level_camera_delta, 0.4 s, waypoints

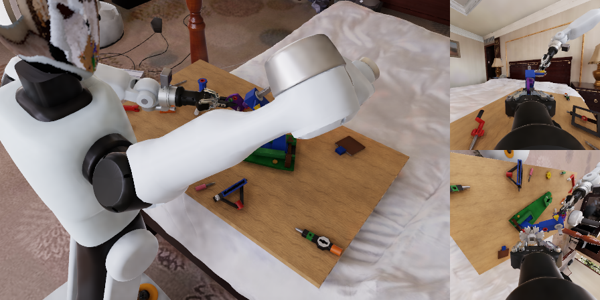R 222 672 830, -14 79 60, -61 -55 57, 30. L 32 723 957, 98 1 -19, -19 0 -98, 8. Camera 1003, 0 70 72, 100 0 0

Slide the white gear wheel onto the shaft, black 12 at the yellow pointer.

R442447583524452513470 L500500500500500500492
